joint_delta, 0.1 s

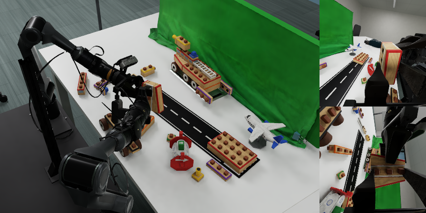R joints 38 62 -28 -22 -15 -71, 256 -71 230, 70 66 -26, 19 18 96, 77. L joints -32 88 -39 51 -51 -48, 268 -26 222, 34 -93 -10, -90 -36 25, 52. Camera -192 -832 994, 41 62 -67, 84 -55 0

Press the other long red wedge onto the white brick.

R500499497505506500458 L504496505501496499501
